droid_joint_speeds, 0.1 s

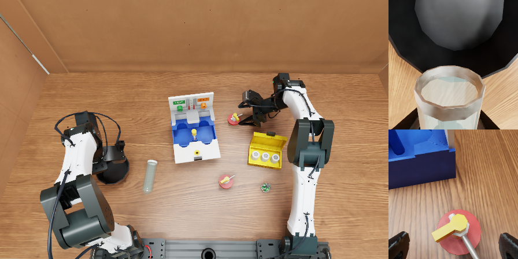R joints -1 146 123 -67 -53 -88, 494 -132 73, 2 79 -61, 100 -6 -3, 78. L joints 21 94 64 -57 -17 89, 256 403 106, -6 29 -95, -92 -38 -5, 39. Camera -18 47 923, 46 1 -89, 1 -100 -1

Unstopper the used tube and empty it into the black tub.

[0.00, 0.00, -0.02, 0.00, 0.00, -0.01, 0.18, -0.42, 0.21, -0.01, -0.08, -0.72, -0.32, 0.70]
